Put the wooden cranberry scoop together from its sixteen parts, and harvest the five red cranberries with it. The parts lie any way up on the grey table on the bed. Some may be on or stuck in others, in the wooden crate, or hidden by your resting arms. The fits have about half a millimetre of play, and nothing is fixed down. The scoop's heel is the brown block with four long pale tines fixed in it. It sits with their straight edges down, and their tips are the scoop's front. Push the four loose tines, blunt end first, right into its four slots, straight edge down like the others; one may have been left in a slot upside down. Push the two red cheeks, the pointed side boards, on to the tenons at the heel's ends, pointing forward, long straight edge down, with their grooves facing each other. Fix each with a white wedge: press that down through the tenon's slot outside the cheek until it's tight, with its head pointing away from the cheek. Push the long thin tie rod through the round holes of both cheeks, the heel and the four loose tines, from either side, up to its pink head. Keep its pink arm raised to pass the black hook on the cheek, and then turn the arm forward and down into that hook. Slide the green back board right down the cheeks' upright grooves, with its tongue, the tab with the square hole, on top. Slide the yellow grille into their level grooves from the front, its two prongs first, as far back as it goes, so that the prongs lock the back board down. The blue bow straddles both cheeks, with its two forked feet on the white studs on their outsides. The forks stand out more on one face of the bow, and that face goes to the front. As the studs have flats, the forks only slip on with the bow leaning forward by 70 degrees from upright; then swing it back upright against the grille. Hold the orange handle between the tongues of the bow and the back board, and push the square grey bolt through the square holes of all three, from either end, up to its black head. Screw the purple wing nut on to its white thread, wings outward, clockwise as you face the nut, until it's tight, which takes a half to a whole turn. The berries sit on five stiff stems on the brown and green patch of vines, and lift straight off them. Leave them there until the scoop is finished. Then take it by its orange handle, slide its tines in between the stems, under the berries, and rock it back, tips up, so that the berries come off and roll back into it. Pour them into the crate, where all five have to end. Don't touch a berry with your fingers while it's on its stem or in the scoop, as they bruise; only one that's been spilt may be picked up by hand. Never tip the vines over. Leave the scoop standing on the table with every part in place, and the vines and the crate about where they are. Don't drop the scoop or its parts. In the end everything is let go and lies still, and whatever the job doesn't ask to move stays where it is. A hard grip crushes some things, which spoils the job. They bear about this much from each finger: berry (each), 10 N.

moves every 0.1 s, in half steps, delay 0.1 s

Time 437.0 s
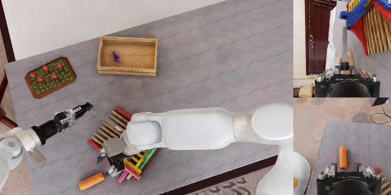C570 R468822302451584476456500590046e585718312 L457811354577525559484597480023e389737240

R490520491502498499500e470488503 Le504486509
R490522489 Le506486510
R490516489502498499500
R492516490
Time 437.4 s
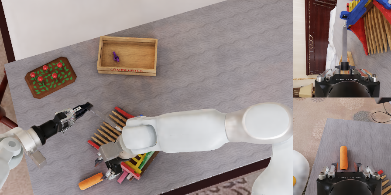C570 R466825301452585477455499589046e580717313 L458811354577525558484597480023e390736241

R492514490
R494516492500498498500e475490500
R494516492e473488500
R495510495
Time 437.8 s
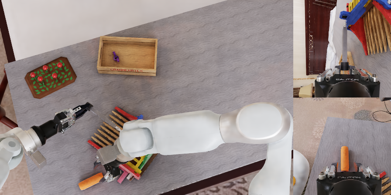C570 R465828300453585477454499589046e578717313 L457811354577525559484597480023e390736241

R497504495 Le504490507
R497500497 Le504490507
R499500498
R499502496
